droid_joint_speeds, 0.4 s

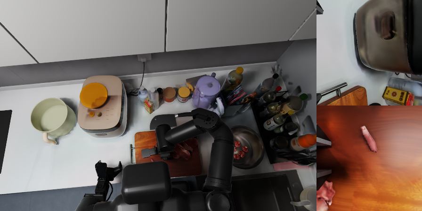R joints 93 -160 -55 -114 -79 59 -9, 271 -83 48, 0 0 -100, 99 10 0, 39. L joints 58 9 3 -142 4 27 -3, 256 229 110, 81 -12 -57, -15 -99 -1, 107. Camera 65 -45 1342, 38 -3 -93, -10 -99 -1

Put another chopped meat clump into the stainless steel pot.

[0.03, -0.02, 0.02, 0.04, 0.04, -0.02, 0.01, 0.65, 0.00, 0.00, 0.00, 0.00, 0.00, 0.00, 0.00, 0.00]
